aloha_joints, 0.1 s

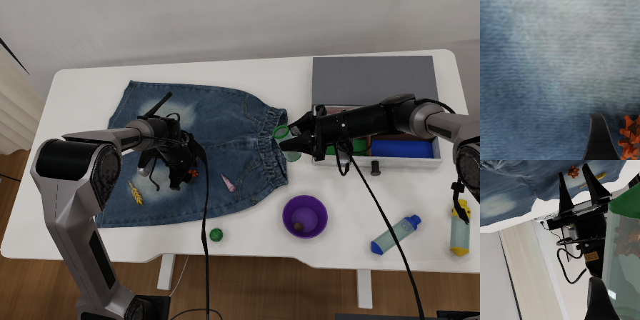R joints 17 125 -73 87 63 64, 359 15 178, -3 93 -35, -95 9 31, 35. L joints -7 121 -62 3 34 -92, 347 268 28, 0 -1 -100, 99 -13 1, 41. Camera 1 1 856, 41 15 -90, 5 -99 -14
[-0.128, 2.104, -1.081, 0.054, 0.585, -1.607, 0.41, 0.299, 2.180, -1.274, 1.522, 1.097, 1.116, 0.35]

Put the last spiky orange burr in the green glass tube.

[-0.128, 2.104, -1.082, 0.054, 0.586, -1.607, 0.36, 0.299, 2.180, -1.274, 1.522, 1.097, 1.116, 0.00]
